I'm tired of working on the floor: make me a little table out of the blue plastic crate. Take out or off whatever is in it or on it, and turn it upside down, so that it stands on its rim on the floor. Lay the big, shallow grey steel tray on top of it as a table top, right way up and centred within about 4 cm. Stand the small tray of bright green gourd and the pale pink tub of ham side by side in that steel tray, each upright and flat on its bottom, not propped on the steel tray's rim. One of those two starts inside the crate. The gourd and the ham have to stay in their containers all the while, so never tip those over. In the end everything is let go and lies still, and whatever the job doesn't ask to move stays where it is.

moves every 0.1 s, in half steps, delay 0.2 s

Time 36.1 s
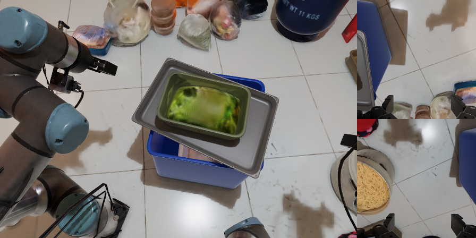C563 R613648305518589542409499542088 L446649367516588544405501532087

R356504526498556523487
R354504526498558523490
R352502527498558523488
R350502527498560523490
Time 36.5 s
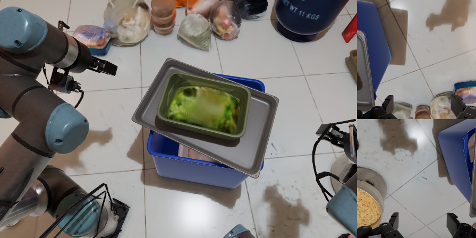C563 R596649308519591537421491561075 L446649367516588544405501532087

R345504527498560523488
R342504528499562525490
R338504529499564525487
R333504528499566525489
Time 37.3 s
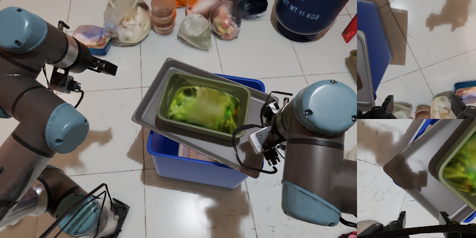C563 R558650315515595527466480592053 L446649367516588544405501532087

R304506534496576530484
R302506535497576532486
R319506530497568528487
R341504526499560525490
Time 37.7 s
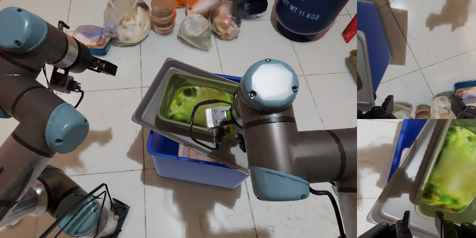C563 R535650319511597521499479598041 L446649367516588544405501532087

R386504517499542517494
R426502510499528511500
R458502506500516506500
R478500504499508502500
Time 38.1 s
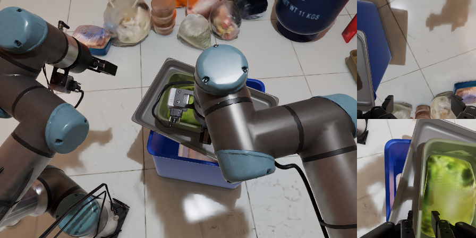C563 R518651322506598519523480595030 L446649367516588544405501532087

R490500501
R494500502
hold
hold
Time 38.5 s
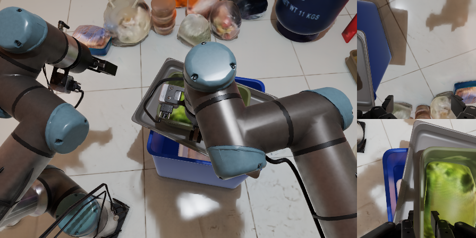C563 R516651322506598518527481594030 L446649367516588544405501532087

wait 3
R504524505
R506548513
R505568517
R506578521
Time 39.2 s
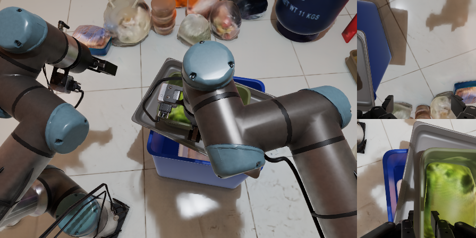C563 R515652323506598518526481595030 L446649367516588544405501532087

R505576519
R504570515
R506564513
R505560511
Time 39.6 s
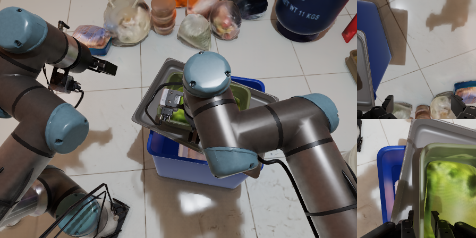C563 R516661325506598518526481595030 L446649367516588544405501532087

R505544509
R504532505
R503518503
R502510501
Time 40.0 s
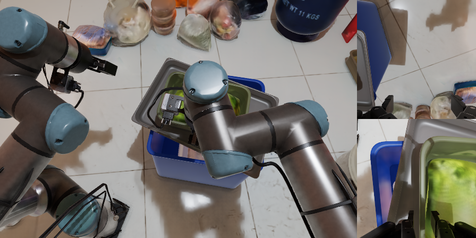C563 R516667326505598518526481595030 L446649367516588544405501532087

R502506501501500502470
R500504500501500502470
R500502500501500502470
hold
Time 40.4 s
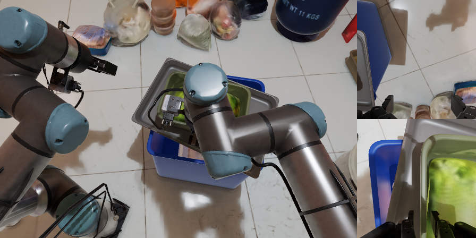C563 R516668327505598518526481595030 L446649367516588544405501532087

R500498500500500500480
R499498498500500500494
R500498500500500500495
R500498500500500500495
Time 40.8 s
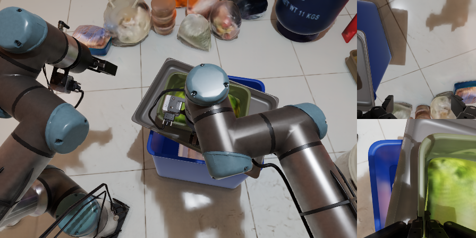C563 R516668327505598518526481595006 L446649367516588544405501532087

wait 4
R501478502
R501458504
R501440504502500499495
R501430504
R501444504
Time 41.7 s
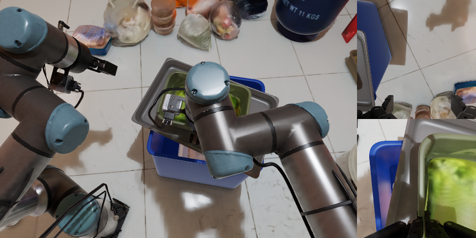C563 R516665327505598518526481595006 L446649367516588544405501532087

R501460502
R501478502
R501490502
R501496502
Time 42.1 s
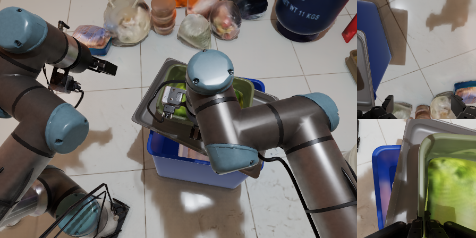C563 R516659327505598519527480594006 L446649367516588544405501532087

hold
hold
hold
hold
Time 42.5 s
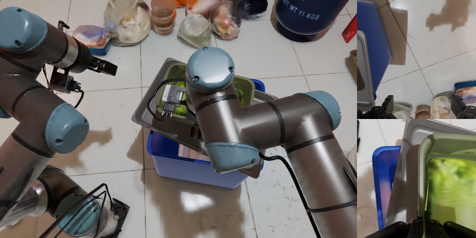C563 R516658327505598519526480594006 L446649367516588544405501532087

R525492508502502499495 L513502488497492497500
R552482515504504499495 L525504477494484493500
R595468529508506498495 L546508458489472489493
R634454539510508499495 L562510441486462485493
R663448550510510499495 L578514428483452482487
R683446555512512499495 L587514418480446481488
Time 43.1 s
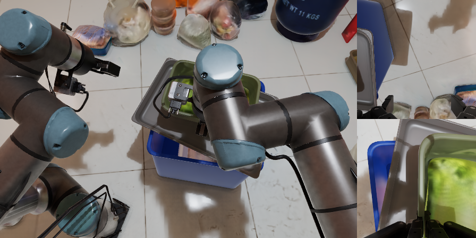C563 R524656330506598521528479594006 L449650363515589542403505524087

R695450560512512499495 L594514412477442477489
R702454562512512499495 L597514409477440477489
R707468565512510499495 L600514405477438475489
R710480566510510499495 L602514405477438475489
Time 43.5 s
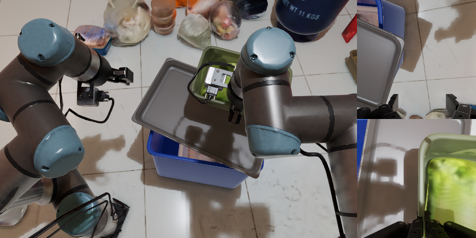C563 R546650337507597525532474591006 L460652353514592538401515501075

R711498565510508499495 L605514402477436475488
R710516566508508498495 L607514399476434473488
R707540563506506498495 L610516396474432474487
R702562560504504499495 L614516393474430472488
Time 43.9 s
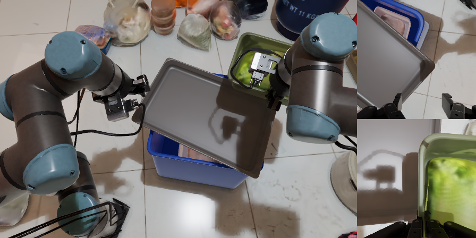C563 R571648345509595528535470589006 L473654342514594532406523474064

R692590554 L619518390472428473486
R682610551 L624518386471426471487
R666634543498498501495 L625518384471426471486
R653652536 L625518384471424471487
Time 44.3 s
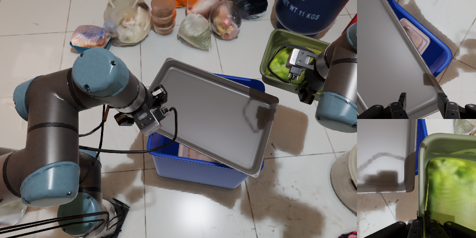C563 R595656352510595530537469588006 L487656329517595526422529445051

R634672525494494502495 L612516396474432474489
R619684517494492502495 L598516406477440477490
R602696507492490502495 L569512433483458484500
R587704500492490500495 L544510457489474491500
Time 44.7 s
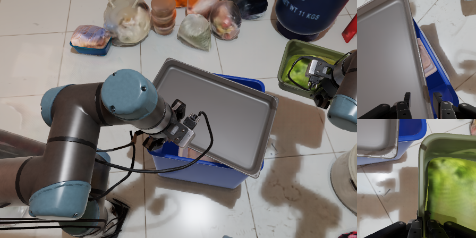C563 R613674357509595528535470589006 L501658316521595521446530421038

R573710494490490501495 L525506477493486496500
R561714489490490501495 L513504488497494497500
R551716484488490501495 L507502494
R544716477488488501495 L503502497
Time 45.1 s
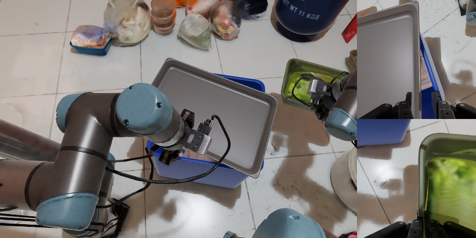C563 R624698357508596525532474591006 L506659311523595519456528415034

R535702478490490501495
R527686478492490502495
R518650484494494502495
R509618489
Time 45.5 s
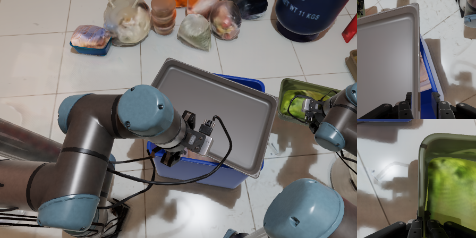C563 R629724355507598521528478594006 L507659311524595519456528414034

R504588493
R501566496
R499554496
R499546498
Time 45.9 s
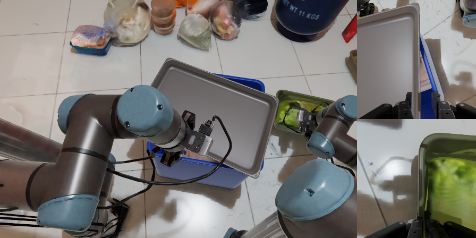C563 R630737354506598520526480594006 L507659311524595519456528415034

R499534498500500500514
R499524498500500500514
R498514499500500500514
R498508499500500500514
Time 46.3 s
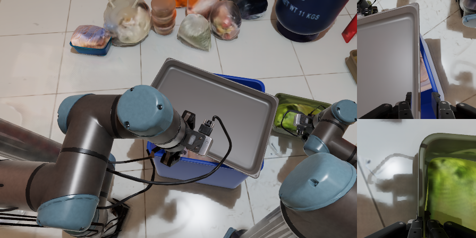C563 R631742354506598519526480594006 L507659311524595519456528415034

R497506497500500500508
R497506497
R497504497
hold
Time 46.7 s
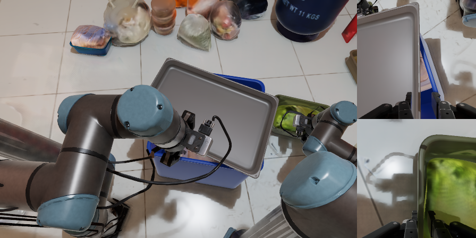C563 R631743353506598520526479594020 L507659311524595519456528415034

hold
hold
hold
hold
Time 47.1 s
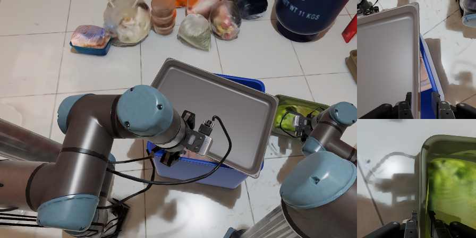C563 R630743353506598520526480594020 L507659311524595519456528415034

R499472498
R498448492
R497424488
R498408484
R499426488
R500448492
R501468496
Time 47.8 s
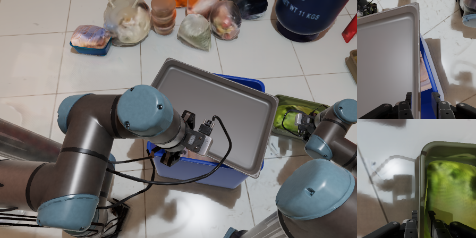C563 R630735351506598519526480594020 L507659311524595519456528415034

R501482498
R502490499
R501494502
R501498502
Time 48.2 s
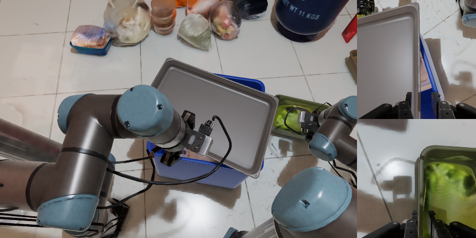C563 R630731351506598519526480594020 L507659311524595519456528415034

hold
hold
hold
hold
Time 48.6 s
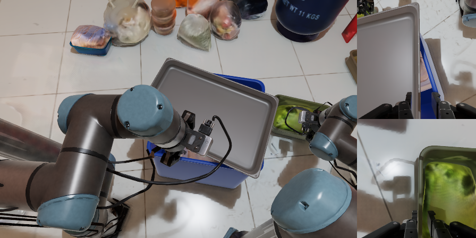C563 R630731351506598520526479594020 L507659311524595519456528415034

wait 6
L505522505499498502500
L511546511
L515566517
L516578520
L516576518
L515568517
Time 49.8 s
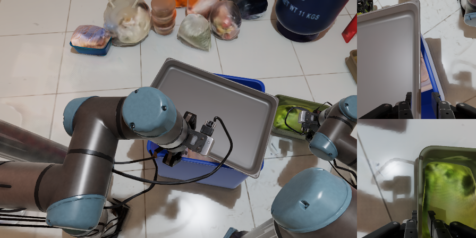C563 R630731351506598520526479594020 L508664312523595519457527414034

L512562513
L511558511
L508544508
L505530505
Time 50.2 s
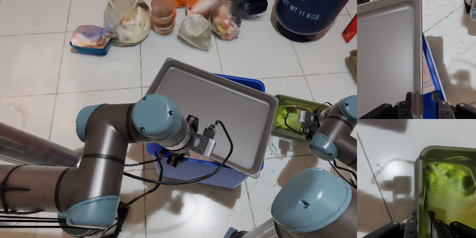C563 R630731351506598520526479594020 L510672314523596519457527414034

L503518503
L501508502
L501504502500498500466
L498502501500498500466
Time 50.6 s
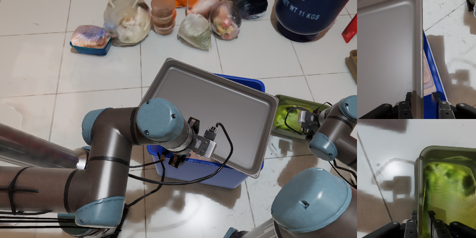C563 R630731351506598520526479594020 L511675315523596519457527414034

L498502501500500500466
hold
L500500500500500500482
hold
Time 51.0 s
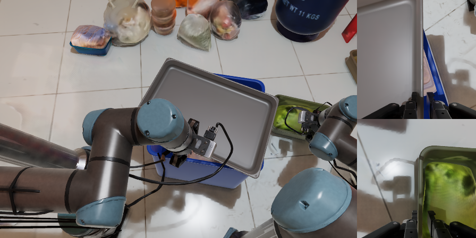C563 R630731351506598520526479594020 L511676315523596519457527414004

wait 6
L501492502506500498496
L501482502513500494496
L501474504518500491496
L503466503523500487496
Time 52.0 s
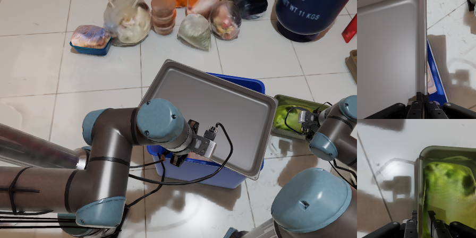C563 R630731351506598520526479594020 L511675315523595520457528414005

L504464505525500487496
L504462505525500487496
L503472503520500490496
L503480503514500492496
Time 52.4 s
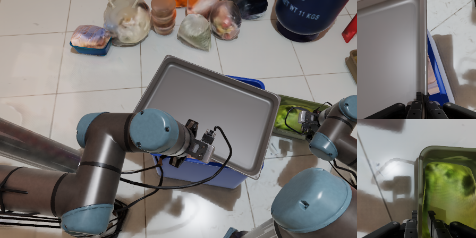C563 R630731351506598520526479594020 L511672315527592528459538417005

L501488502509500495496
L501492502
L500496500
hold
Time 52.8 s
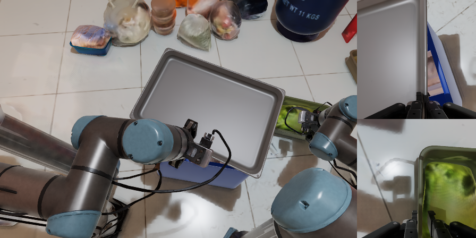C563 R630731351506598520526479594020 L511669315530589534460544420005

hold
hold
hold
hold
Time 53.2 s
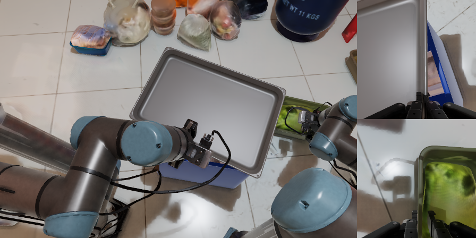C563 R630731351506598520526479594020 L511669315530589534460545420005

hold
L475496515498498499496
L450492530495494497496
L407484555495490495496
L372478577493486496496
L341476592492484494496
L323474601490482494496
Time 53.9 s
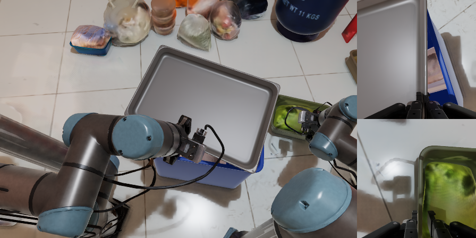C563 R630731351506598520526479594020 L504668320530589534463544418005

L309476605490482494496
L304480607490482493496
L302486603490482493496
L303492599492482492496
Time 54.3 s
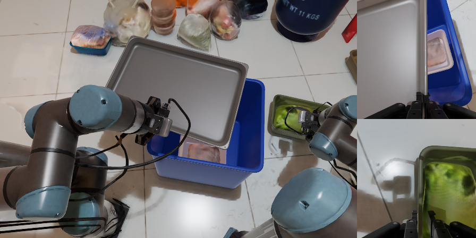C563 R630731351506598520526479594020 L483665333530590532470541414005

L303506597492482492496
L302518595492482494496
L303540590493482496496
L304560586493482496496
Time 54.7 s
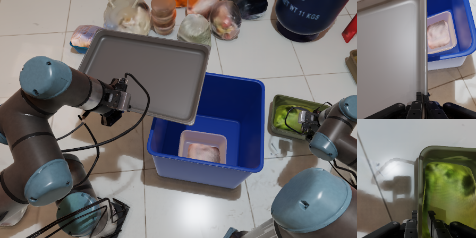C563 R630731351506598520526479594020 L459665345529591531478538410005

L314592577493484498496
L324618570494486500496
L344646560497488503496
L363668553497490505496
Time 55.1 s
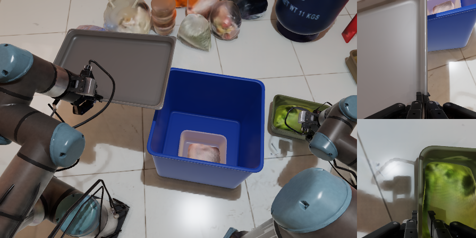C563 R630731351506598520526479594019 L436673355528591530485535407005

L386688546500494506496
L404700541500496508496
L421710537502498508496
L434716533503498510496
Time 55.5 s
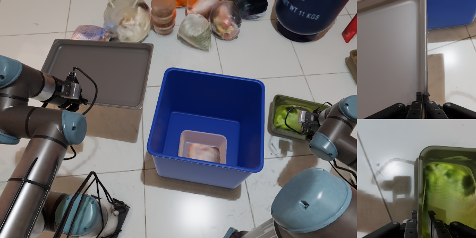C563 R630731351506598520526479594019 L420694362524592530487533407005

L446718530503498510496
L454720527503500510496
L465702522502500508496
L471684516502500508496
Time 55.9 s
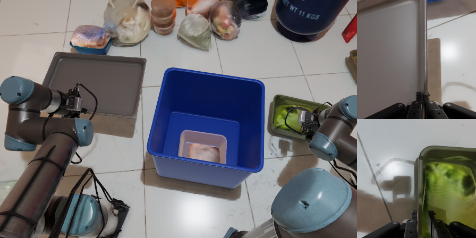C563 R630731351506598520526479594019 L413720367521593531487534407005

L482648509
L489616505
L494586502
L498566501
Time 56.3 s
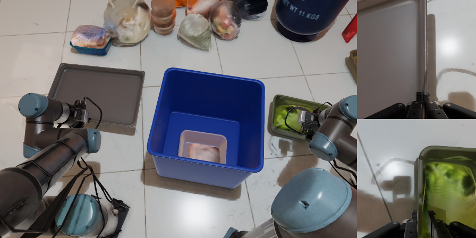C563 R630731351506598520526479594019 L409741369518593531486534407005

L500544500502500499518
L500528500502500499518
L500514500502500499518
L500508500500500500518
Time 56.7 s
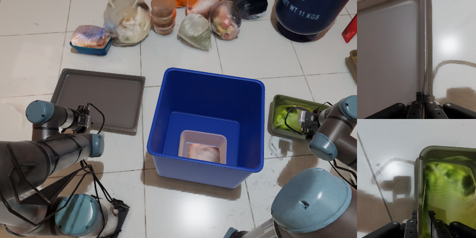C563 R630731351506598520526479594019 L409748369517593532486534407005

L499504498499500498505
hold
hold
hold
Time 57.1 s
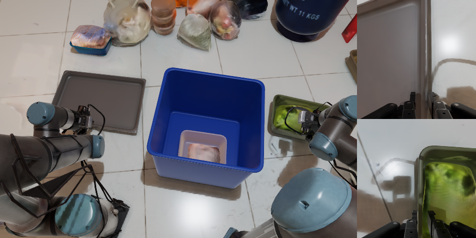C563 R630731351506598520526479594019 L409749369518593532486534407023

hold
hold
hold
hold
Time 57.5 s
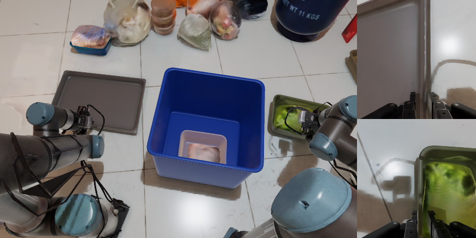C563 R630731351506598520526479594019 L409749369518593532486534407023

L496474493
L491448484
L504412476499500502500
L519384470497502503500
L558362471491502505500
L594350474487502506500
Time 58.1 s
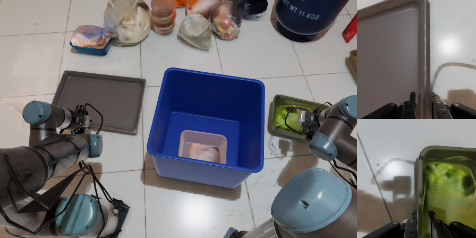C563 R630731351506598520526479594019 L409742367518593531486534407023

L625342478485502504500
L644338479483502505500
L652336480481502507500
L657336481481502507500
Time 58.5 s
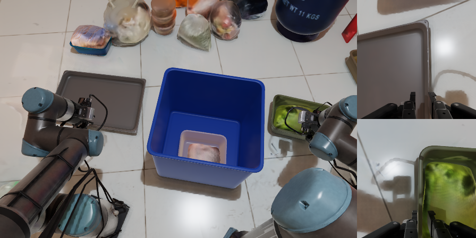C563 R630731351506598520526479594019 L421724365517595526484529405023

L659336482481504507500
L659336482481504507500
L664340483479502508500
L666342485479502508500
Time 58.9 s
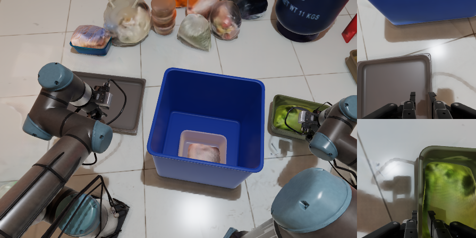C563 R630731351506598520526479594019 L440705363514597518483520404023

L673350487478502510500
L677356488478502510500
L686370488476502511500
L693380485475502513500
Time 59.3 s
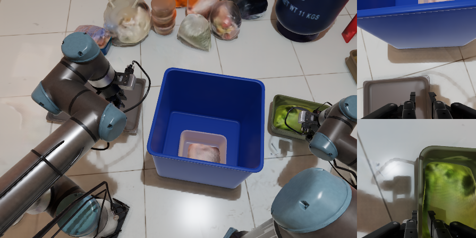C563 R630731351506598520526479594019 L460686362511599509481511402023

L703402483473500514500
L712422480473500514500
L718450478473500514500
L724472477473500514500
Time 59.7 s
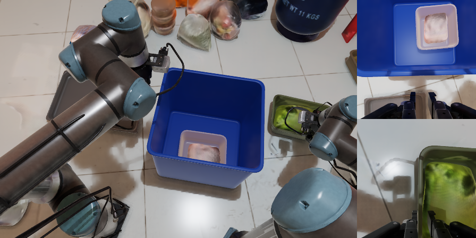C563 R630731351506598520526479594019 L483672360506600498480500402023

L723496473473498514500
L722514471473498514500
L696524472477498513500
L672528475480498510500
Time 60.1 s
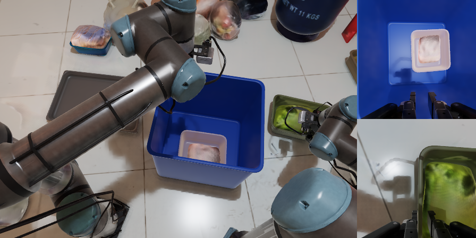C563 R630731351506598520526479594019 L510669358501599487481487403023

L619524481486500508500
L577518487491500505500
L542510493
L522506496
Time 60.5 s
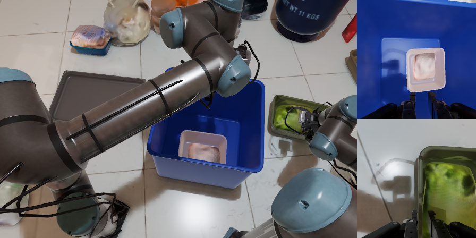C563 R630731351506598520526479594019 L529672355497598479482479404023

L510504497
L506502498
hold
hold
